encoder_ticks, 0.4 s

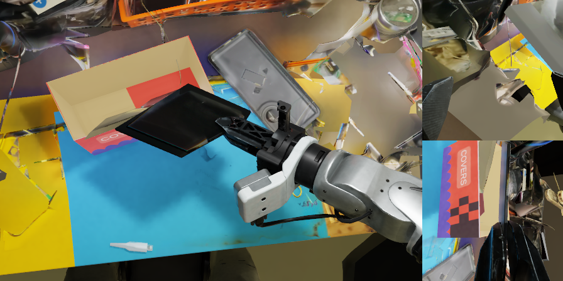R joints -51 -86 70 -23 2 -19 1, 270 -73 163, 45 79 -41, 49 16 85, 3. L joints 57 70 89 -3 -47 42 -82, 160 354 254, 70 -40 -59, -47 -88 4, 82. Camera 134 6 846, 17 -9 -98, 0 -100 9
1465,1065,2842,1784,2068,1837,2059,3,2692,2839,3062,2018,1515,2526,1114,82

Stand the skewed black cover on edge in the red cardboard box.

1415,1133,2761,1790,2178,1924,2234,0,2692,2839,3062,2018,1515,2526,1114,82
